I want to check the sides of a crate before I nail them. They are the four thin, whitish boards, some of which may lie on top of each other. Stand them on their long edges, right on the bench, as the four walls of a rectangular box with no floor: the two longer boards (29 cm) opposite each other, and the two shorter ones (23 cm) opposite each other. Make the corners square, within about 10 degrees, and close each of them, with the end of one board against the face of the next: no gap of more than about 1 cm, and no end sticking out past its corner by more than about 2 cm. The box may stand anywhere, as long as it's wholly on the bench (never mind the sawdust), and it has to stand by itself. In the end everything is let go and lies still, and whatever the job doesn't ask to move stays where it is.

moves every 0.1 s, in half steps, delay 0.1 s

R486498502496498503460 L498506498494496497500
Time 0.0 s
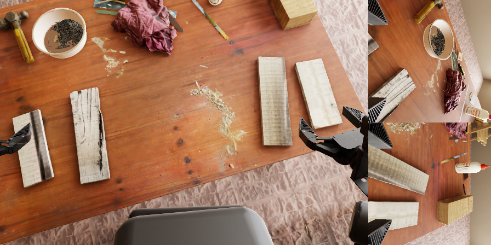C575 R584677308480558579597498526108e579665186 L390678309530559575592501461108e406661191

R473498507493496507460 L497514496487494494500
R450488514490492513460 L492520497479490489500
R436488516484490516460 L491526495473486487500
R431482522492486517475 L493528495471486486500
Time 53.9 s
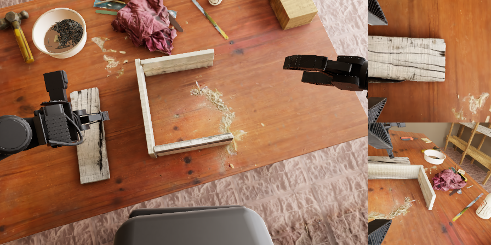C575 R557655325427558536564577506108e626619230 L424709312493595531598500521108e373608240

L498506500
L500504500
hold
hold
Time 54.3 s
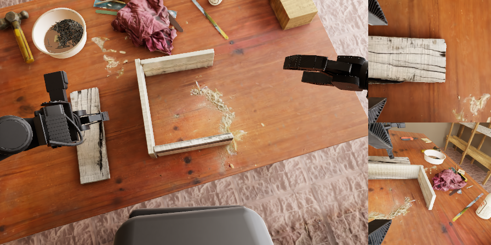C575 R557655325427558536564577506108e626619230 L423710312493595531598500521108e373608241

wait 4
L498510502
L498520504
L498514502
L498514502
L498514504
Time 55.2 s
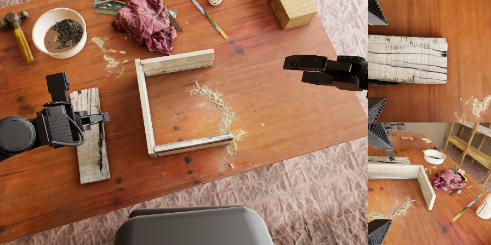C575 R557655325427558536564577506108e626619230 L423712312493595531598500521108e374609242

L498516502
L498512504
L498512502
L498510502
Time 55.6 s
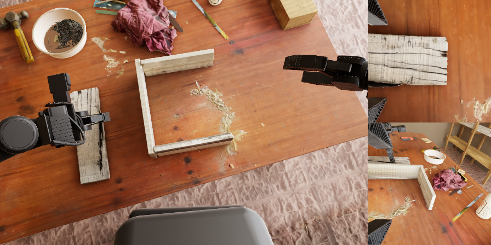C575 R557655325427558536564577506108e626619230 L423715313493595531598500521108e374610243

L498510502
L498510504
L500506502
hold
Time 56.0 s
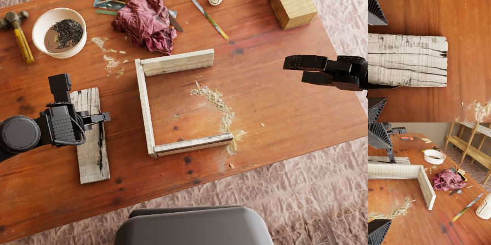C575 R557655325427558536564577506108e626619230 L422717314493595531598500521108e375611244

hold
hold
R500500500500500500460 L500500498498500500460
R500500500500500500460 L500500498498500500460
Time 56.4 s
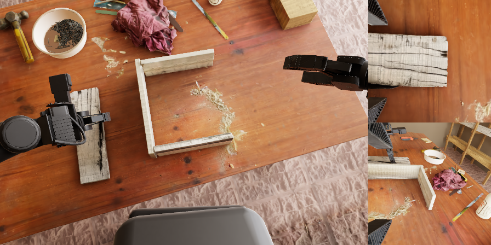C575 R557655325427558536564577506106e626619230 L422717313493595531598500521106e375611244

R500500500500500500460 L500500502500500500464
R500498500500500500460 L500500502500500500479
R500498500500500500475 L500500502500500500482
R500498502500500500486 L500500500500500500482
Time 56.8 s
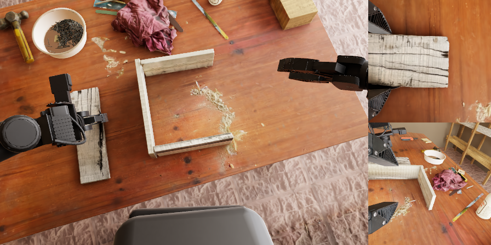C575 R557655325427558536564577506057e626619230 L422717313493595530598500521087e375610244

R478502497502500498495 L500480500500500500482
R457504493 L500460500
R437508484 L505440509502500496490
R427506483502496502500 L511434511503500492490
